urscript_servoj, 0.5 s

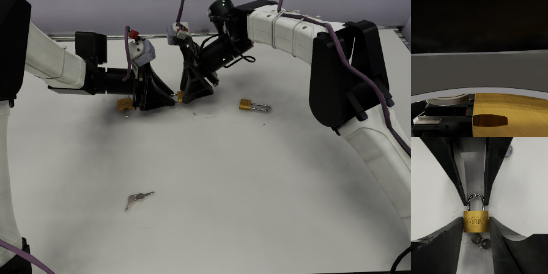R joints 28 158 144 -50 -53 -57, 465 72 30, -13 83 -54, 99 15 -2, 36. L joints -6 129 73 14 67 41, 458 110 26, 19 -95 -26, 98 19 2, 27. Camera -106 24 535, 65 0 -76, -2 -100 -2
servoj([0.4931, 2.7652, 2.5161, -0.8712, -0.9179, -0.9978]) # right
rq_move(146) # right
servoj([-0.1083, 2.2459, 1.2688, 0.2413, 1.1712, 0.7076]) # left
rq_move(172) # left

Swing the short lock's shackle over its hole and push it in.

servoj([0.5108, 2.7819, 2.5108, -0.8347, -0.8996, -0.9891]) # right
rq_move(220) # right
servoj([-0.1262, 2.2833, 1.2797, 0.2779, 1.1761, 0.6873]) # left
rq_move(255) # left
